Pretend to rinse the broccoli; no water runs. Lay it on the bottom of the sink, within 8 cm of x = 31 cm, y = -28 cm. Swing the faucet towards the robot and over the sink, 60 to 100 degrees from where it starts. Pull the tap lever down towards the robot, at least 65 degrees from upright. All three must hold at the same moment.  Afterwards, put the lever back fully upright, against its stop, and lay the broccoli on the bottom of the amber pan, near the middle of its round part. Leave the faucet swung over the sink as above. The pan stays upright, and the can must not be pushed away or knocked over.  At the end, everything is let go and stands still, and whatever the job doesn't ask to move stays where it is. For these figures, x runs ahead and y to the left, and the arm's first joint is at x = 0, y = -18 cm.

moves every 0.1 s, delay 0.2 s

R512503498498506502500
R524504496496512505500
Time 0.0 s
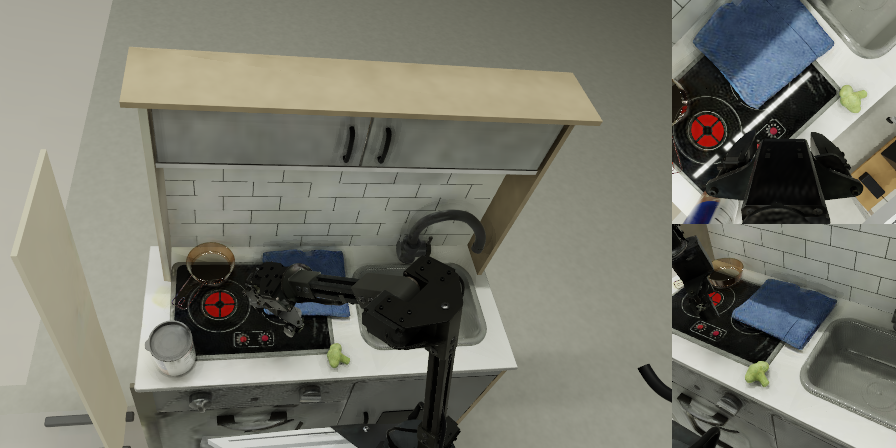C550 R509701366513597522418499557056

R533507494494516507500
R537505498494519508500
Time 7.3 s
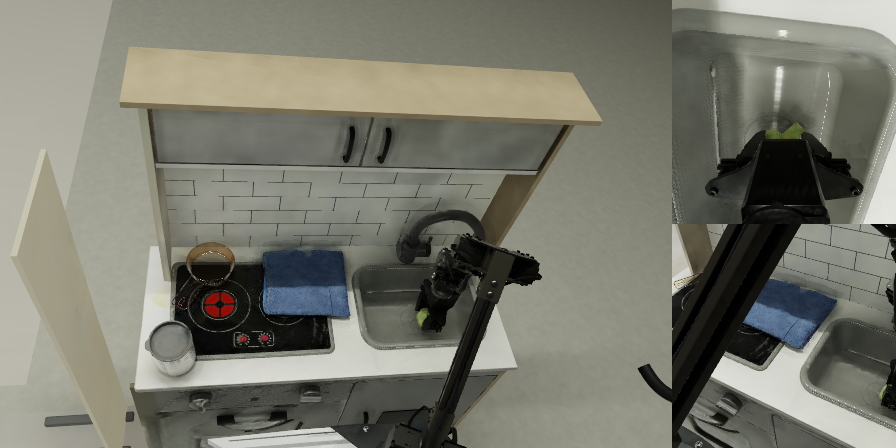C550 R580732389499600499478501598036

R502506503
R502506503
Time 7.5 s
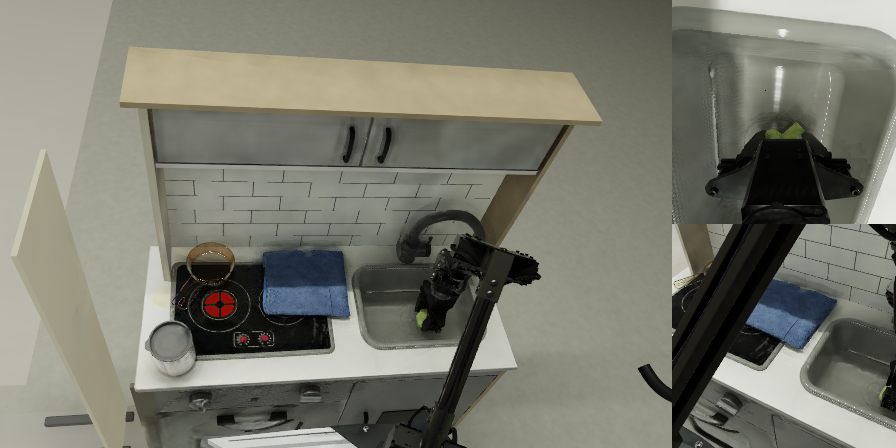C550 R580733390499600500478500598036

R501505504
R501502503
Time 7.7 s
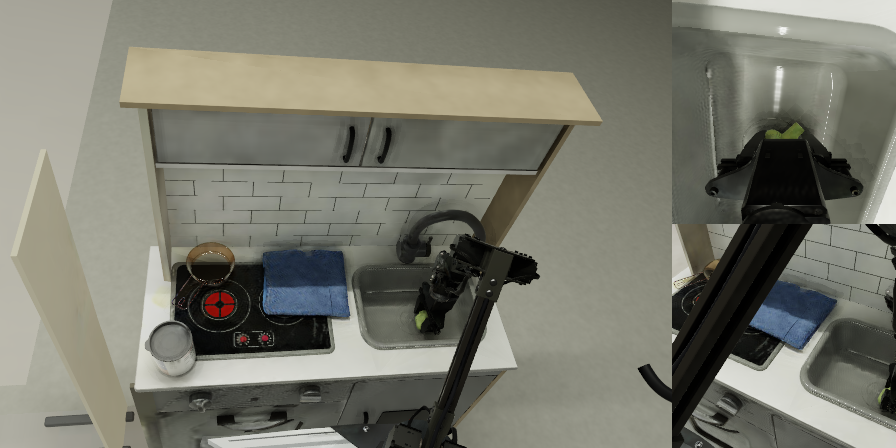C550 R580734390499600499478500598036

R502499504
R502499503
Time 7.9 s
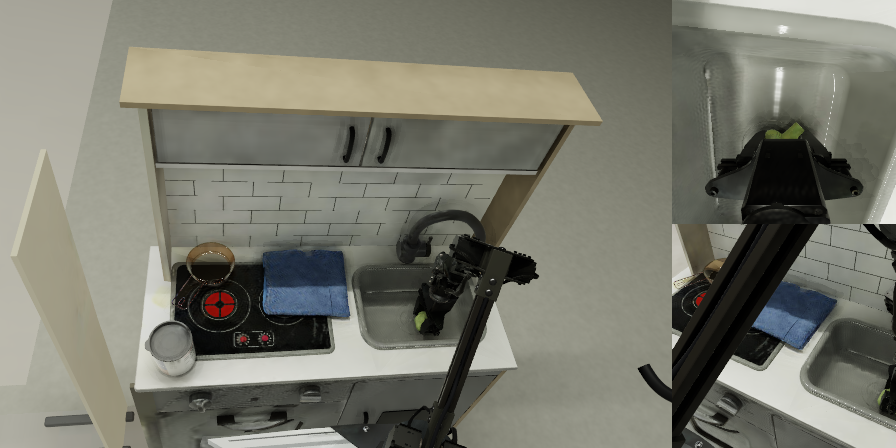C550 R580735390499600500478500598036

R501499503
R502499504
R501500503
hold
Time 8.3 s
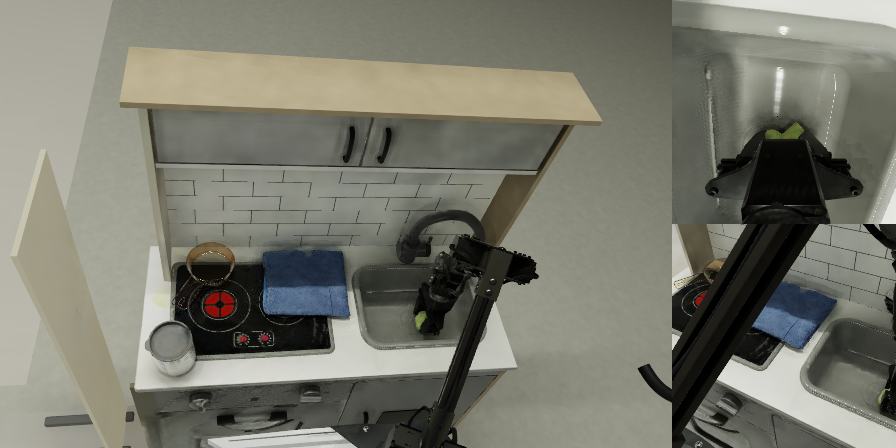C550 R581735390499600500478500598036

hold
hold
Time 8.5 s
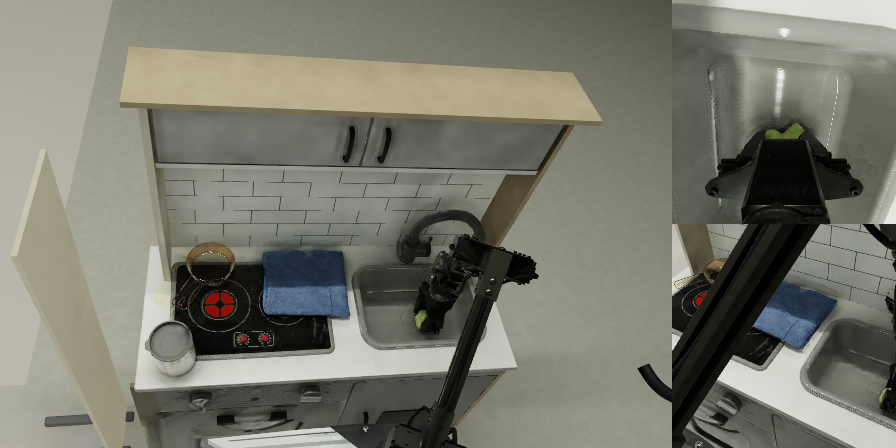C550 R581735390499600500478500597036

R501500500500500500520
R500500500500500500520
R500500500500500500516
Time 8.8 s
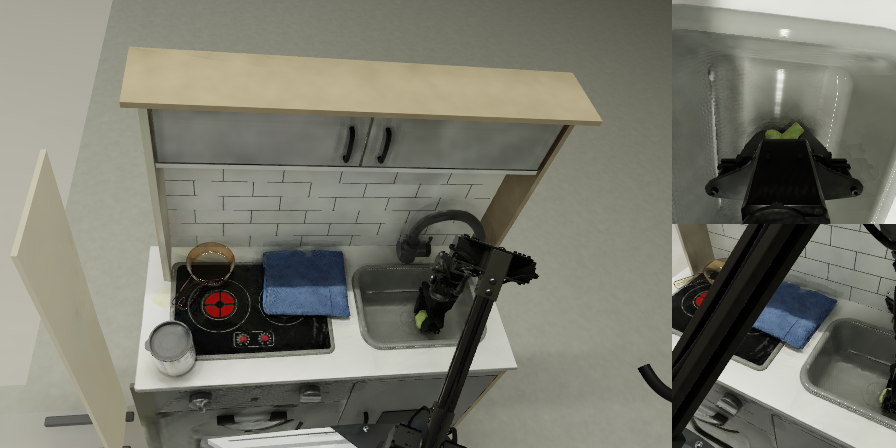C550 R581735391500600500478500597039

hold
hold
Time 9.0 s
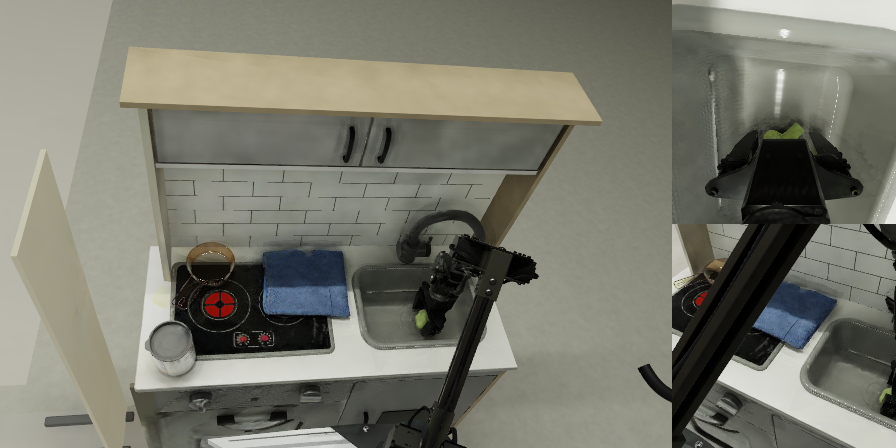C550 R581735391500600500478500597054

hold
hold
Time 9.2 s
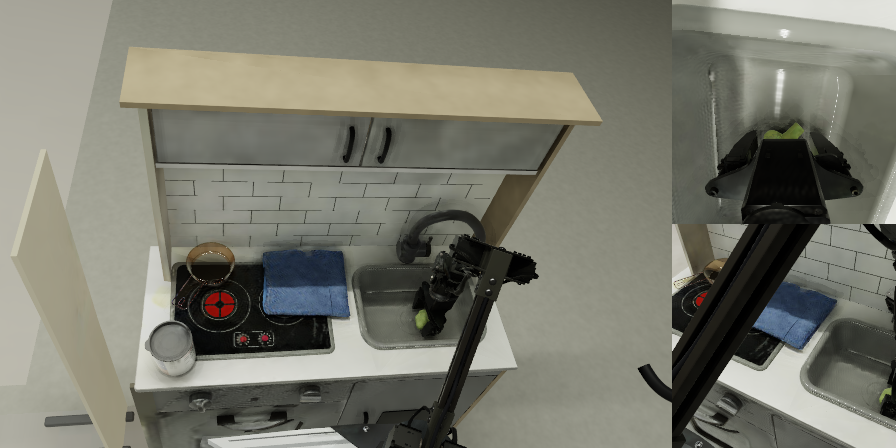C550 R581735391500600500478500597055

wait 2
R500485501504504502500
R500471501508508504500
R502457505512513506500
R505449508514514507500
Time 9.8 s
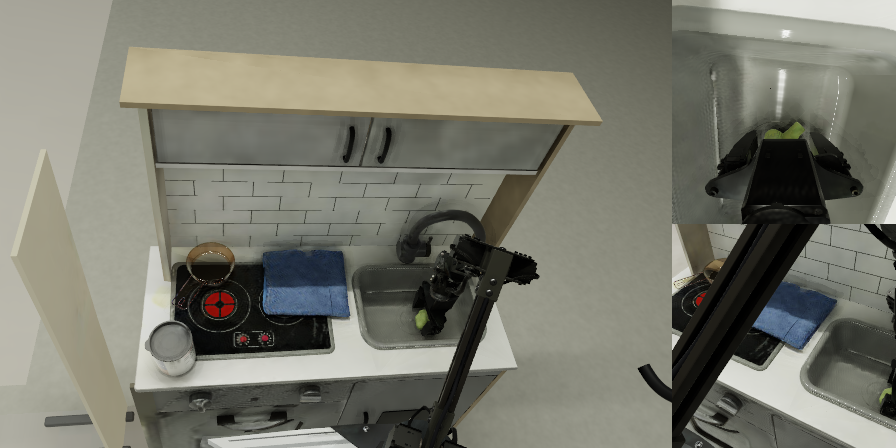C550 R580732391497600504481495598055

R507448510514515507500
R507449510513515507500
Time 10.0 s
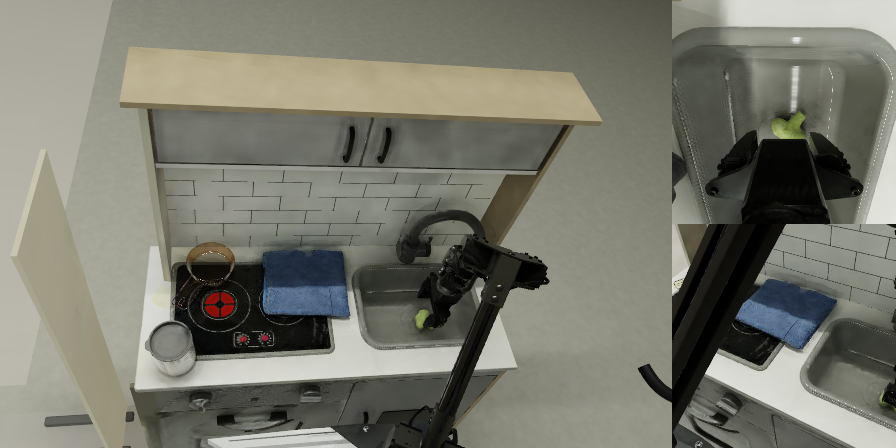C550 R581722393493599515491485598055

R506450510513514507500
R506450511513514508500
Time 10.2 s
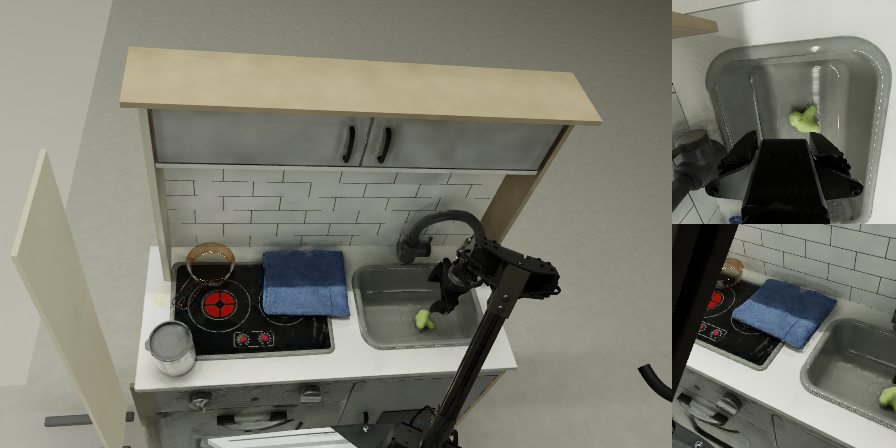C550 R583713396490596525503475597055

R507448512513514508500
R507446514513514508500
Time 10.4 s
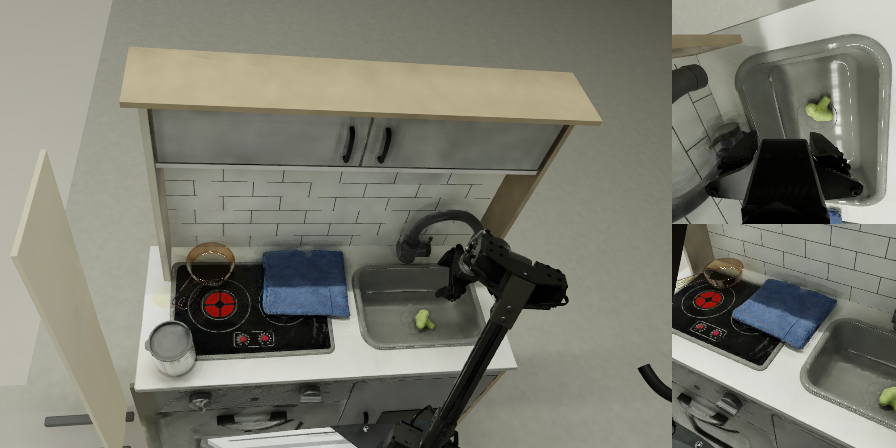C550 R584704398488593534514467594055

R506449520511512507500
R506452525509509505500
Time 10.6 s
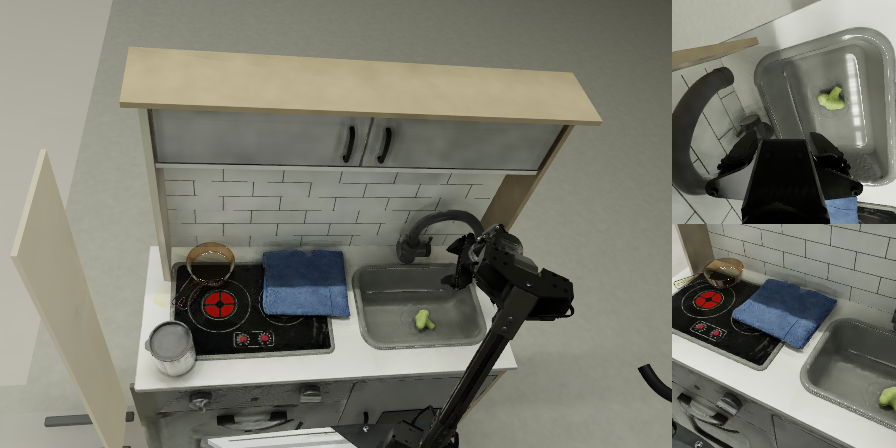C550 R585695400486590542523462589055

R501469528505505503500
R498483530502501502500
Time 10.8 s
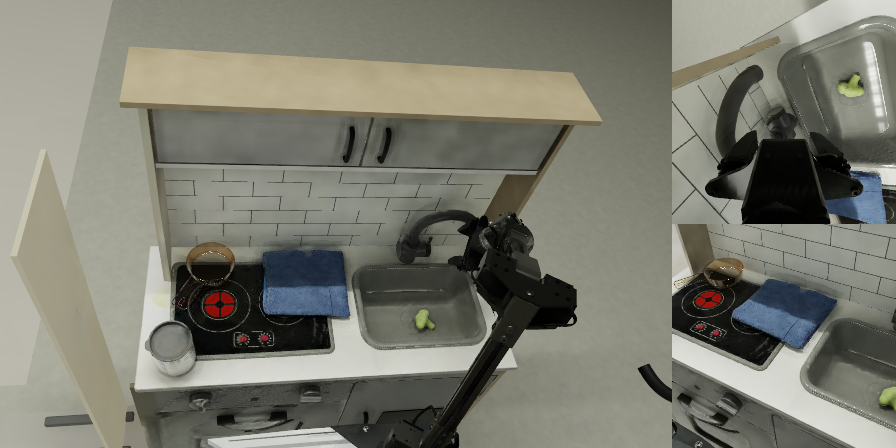C550 R587686406486586549532457585055

R493504525
R490526518
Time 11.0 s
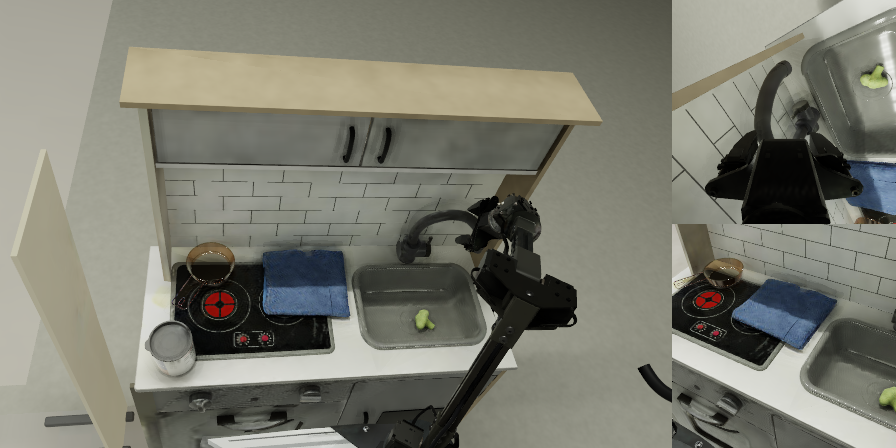C550 R589679412489584553534453581055

R487524501497503504500
R487514488497506504500
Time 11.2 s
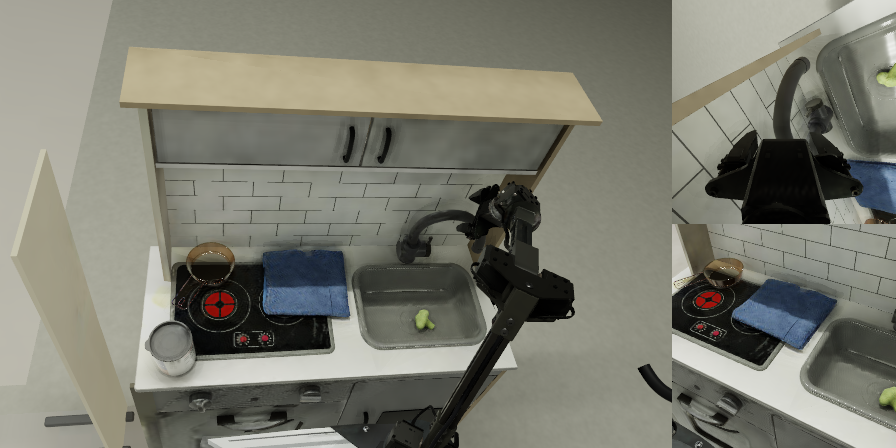C550 R588684415487585551533455583055

R485504481496512508500
R483497479495516510500
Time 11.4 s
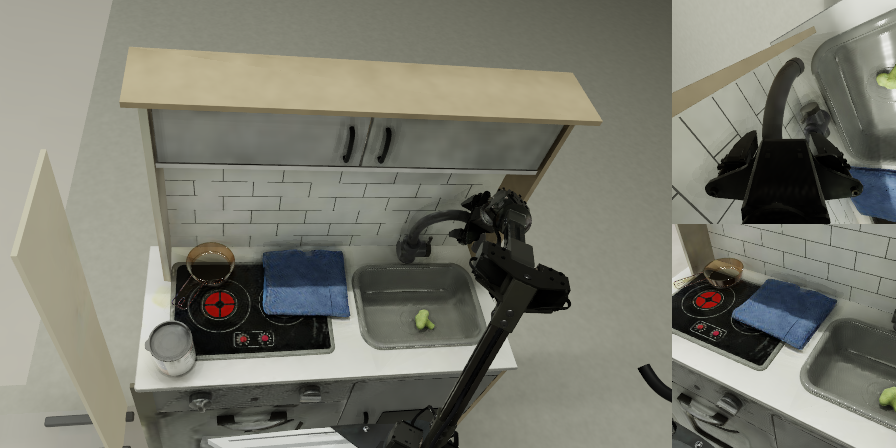C550 R587689414488586550537457582055

R480496481495516510500
R477496483495515509500
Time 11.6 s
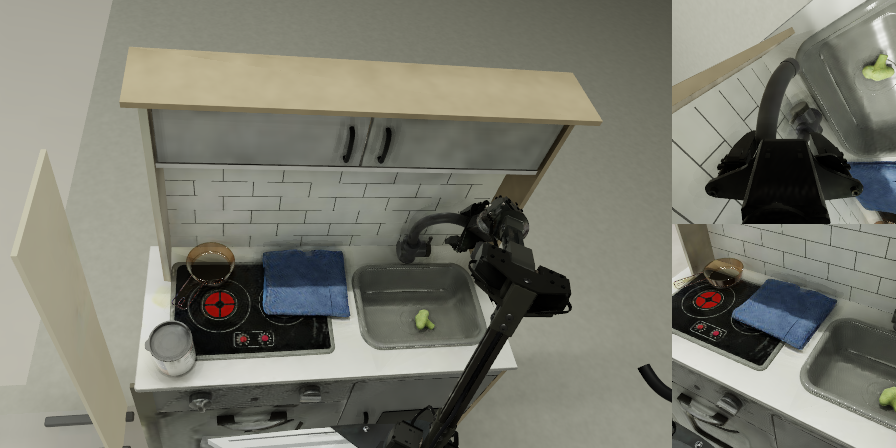C550 R585688410489586549551463578055

R475496485495515509500
R474496487495515509500
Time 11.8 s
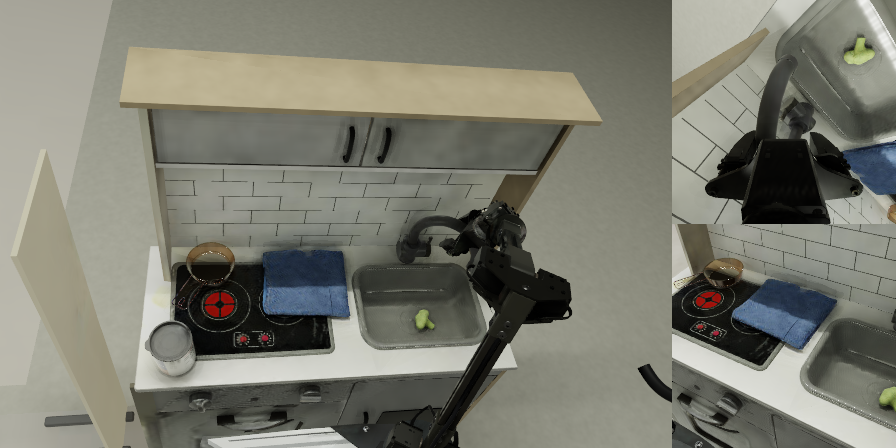C550 R583688407489587547563469572055

R474495490495515508500
R474495492495514508500
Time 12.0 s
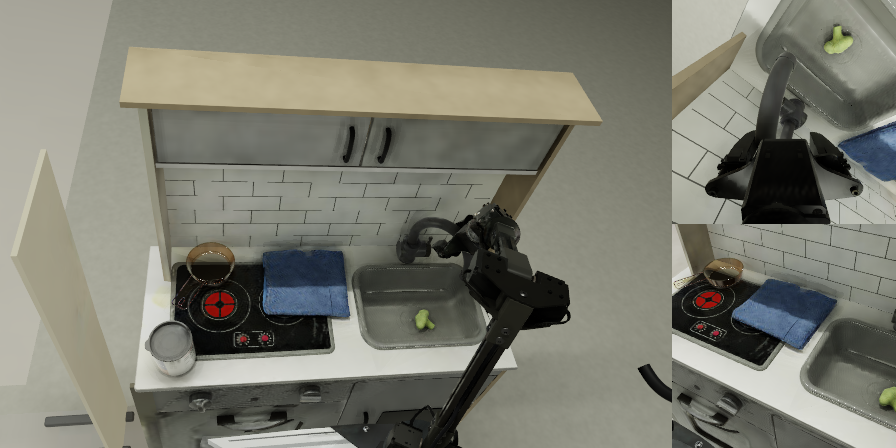C550 R579688404489589545573477564055

R480496495497507504500
R481497497498506504500
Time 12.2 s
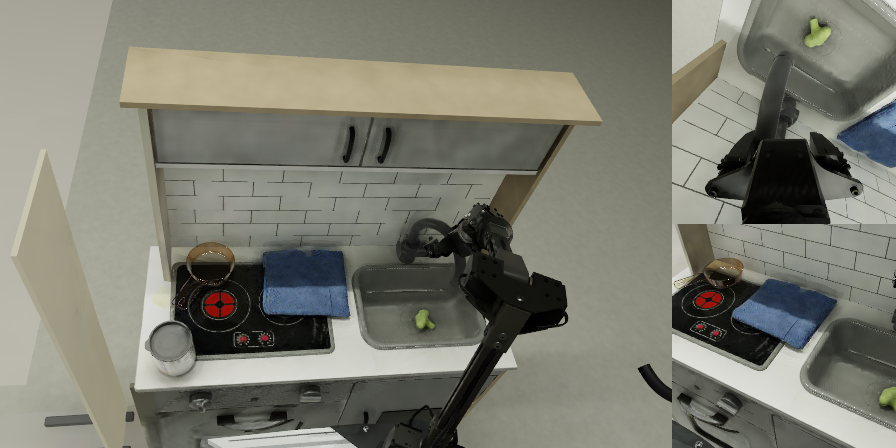C550 R576688403490590543582483555055

R480497497497509505500
R481497497497507504500
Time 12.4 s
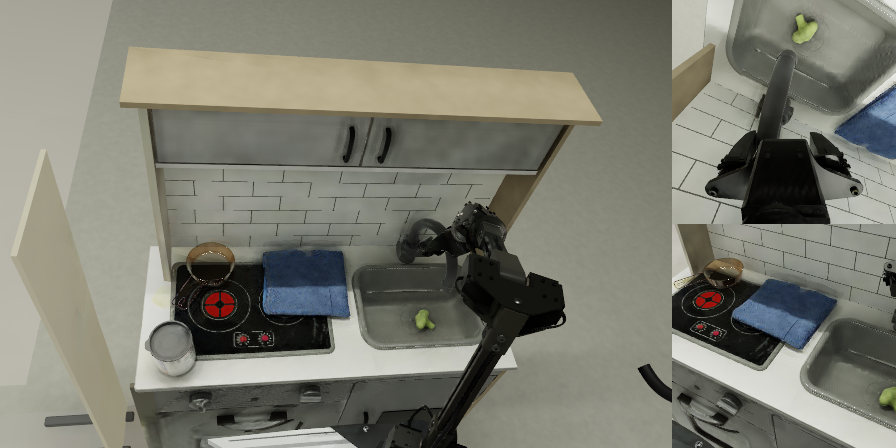C550 R574687402490590542585486550055

R483498498498504504500
R485498498498504503500
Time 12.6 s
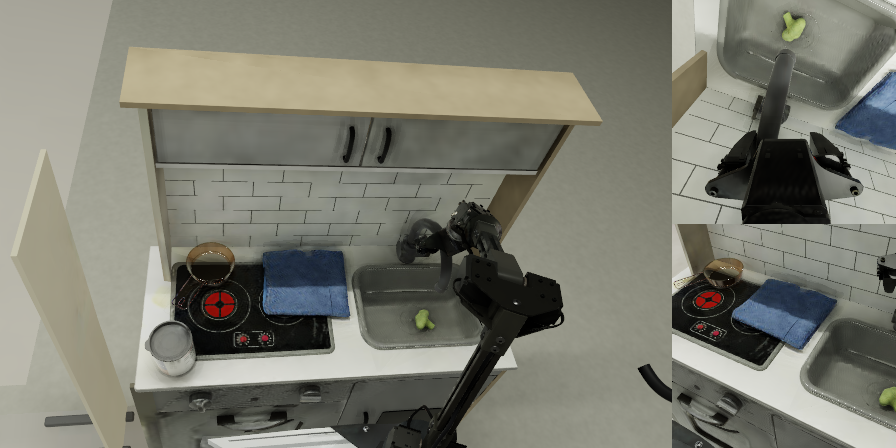C550 R572687402491591541589489544055

R485498498498505503500
R484498498498504503500
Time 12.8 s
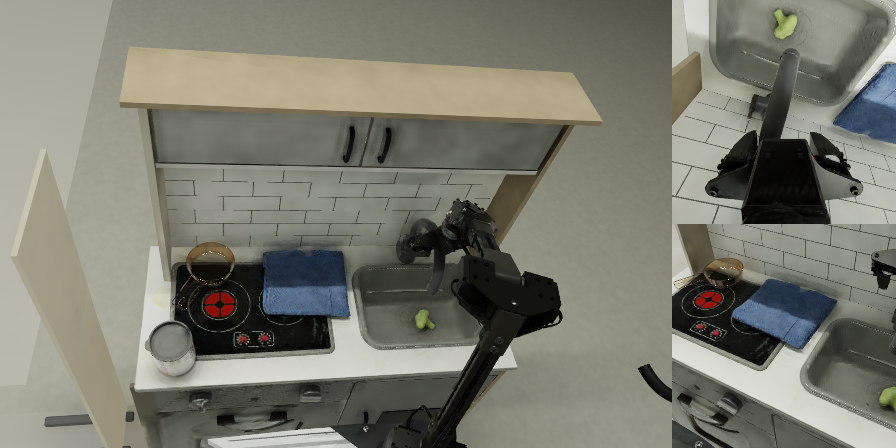C550 R570687402491591541591491541055

R484498498498504503500
R486498498498503503500
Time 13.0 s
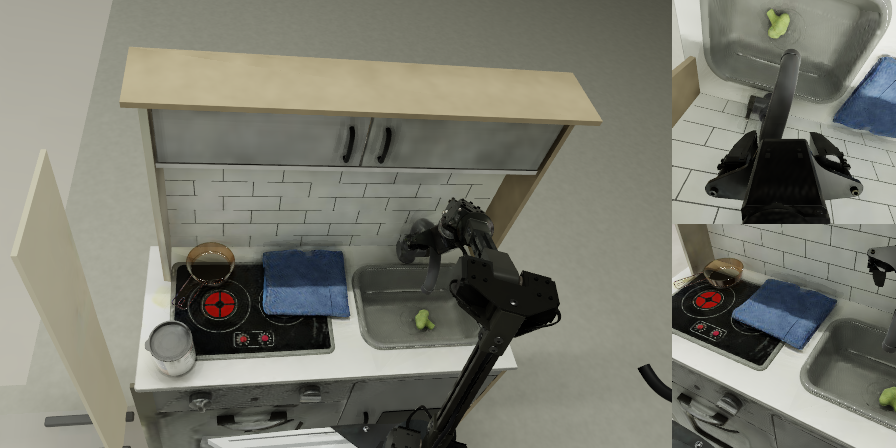C550 R569687402491591540593493537055

R489498498
R491498498
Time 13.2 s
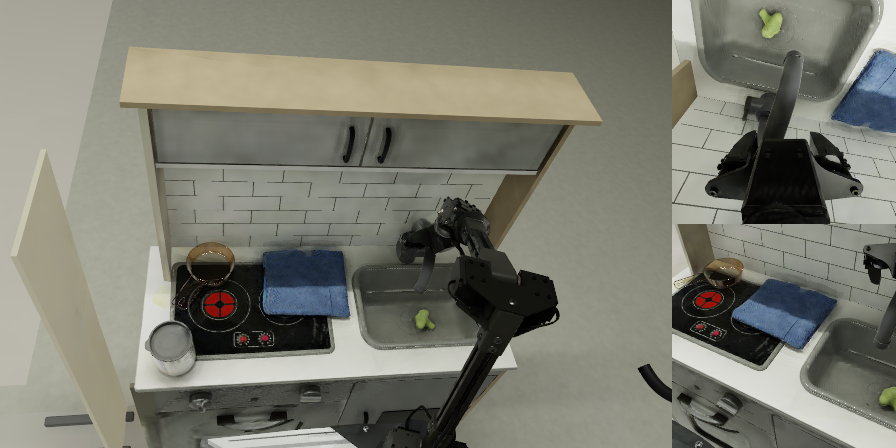C550 R567687402491591540594494534055

R493498498
R493498498
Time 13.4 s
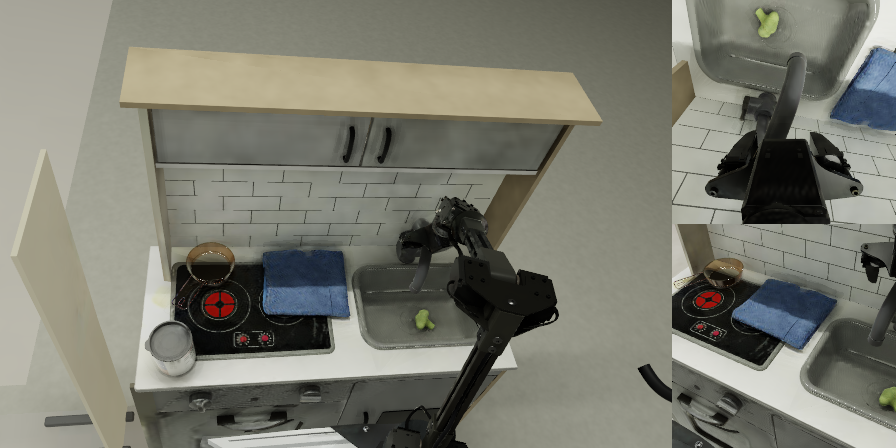C550 R567687402491591540594494534055

R493498497
R493498498
R494498498
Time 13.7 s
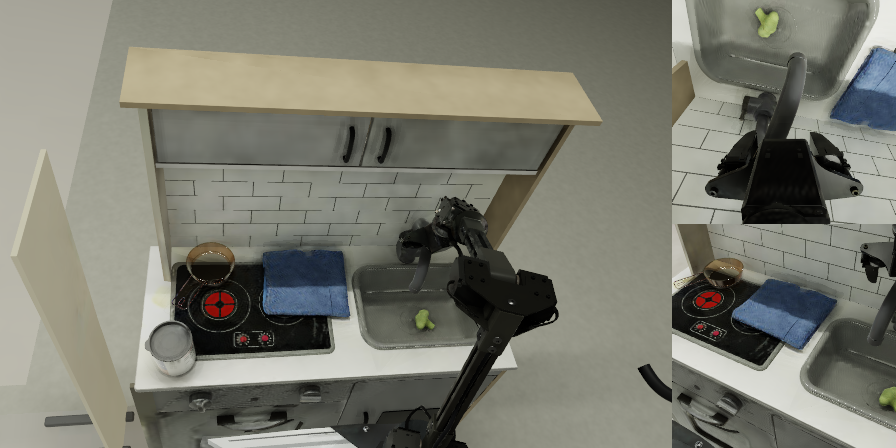C550 R567687402491591540594495534055

R496499499
hold
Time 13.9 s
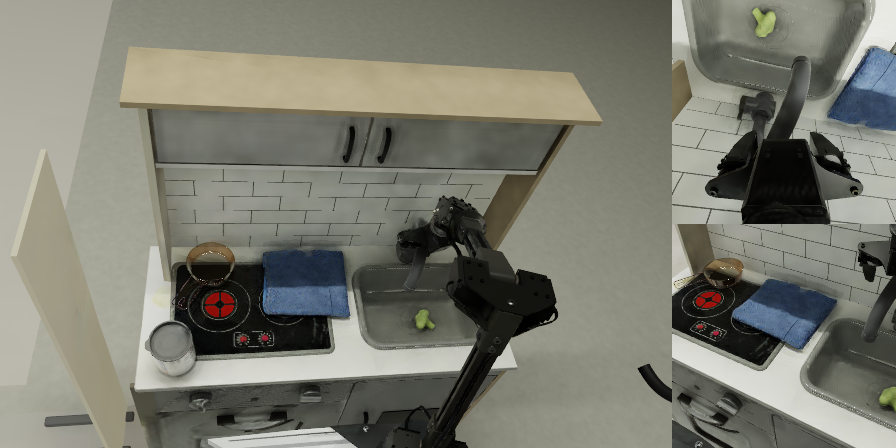C550 R565687402490592539594495534055

hold
hold
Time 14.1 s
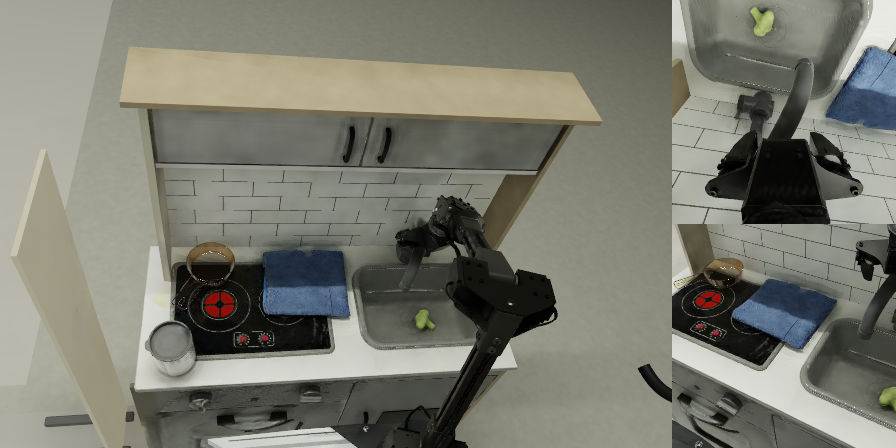C550 R565687402490592539594495535055

R508495500502494498500
R516490501503487496500
R517481499504485495500
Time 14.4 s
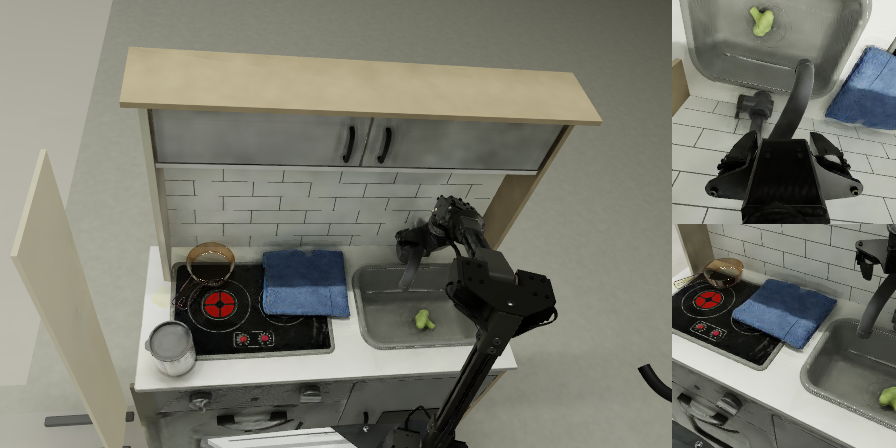C550 R565687402490592539592494539055

R515474497504485495500
R522479501505485494500
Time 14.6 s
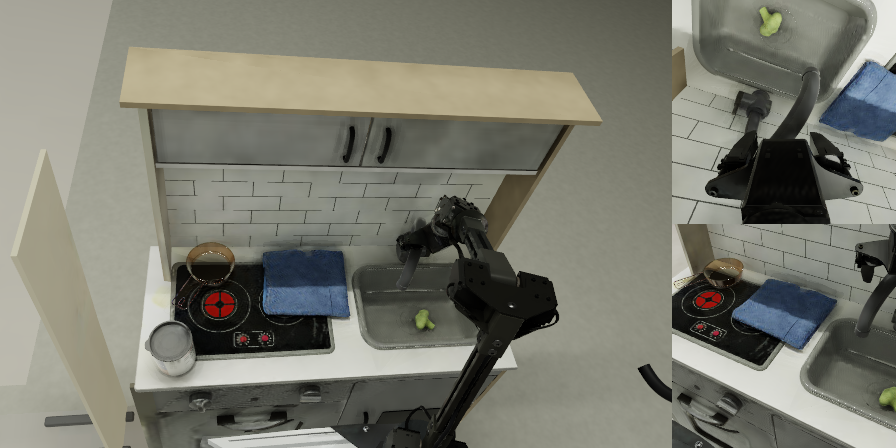C550 R566685401487592537585491551055

R528488504506484494500
R533500505505485494500
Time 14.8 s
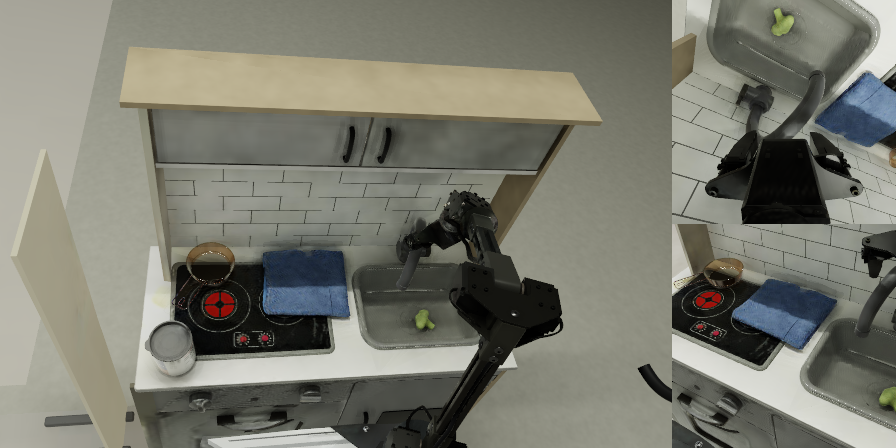C550 R568679401486591538577485562055

R534506507504486494500
R528515508502486495500
